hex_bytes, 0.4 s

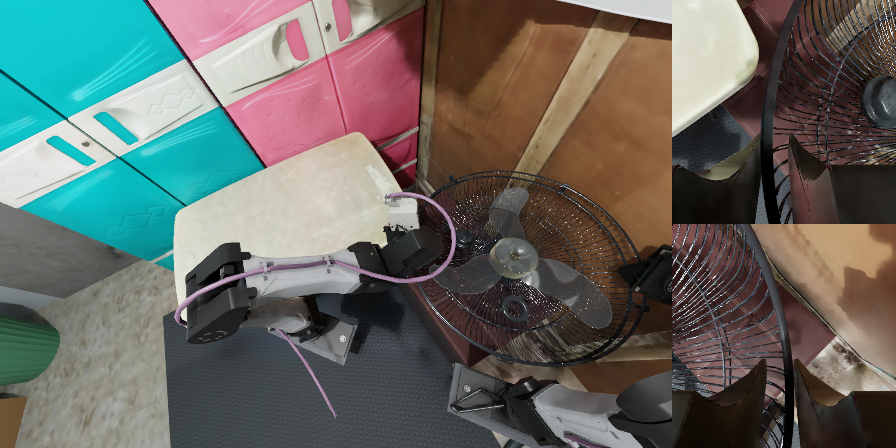R 477 653 175, 12 64 76, 93 18 -31, 20. L 56 632 277, 32 57 76, 95 -21 -23, 18. Camera 730, -19 86 47, 98 22 0

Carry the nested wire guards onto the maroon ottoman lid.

73584F8408087F780AFFF72880A8378027EA808FFF
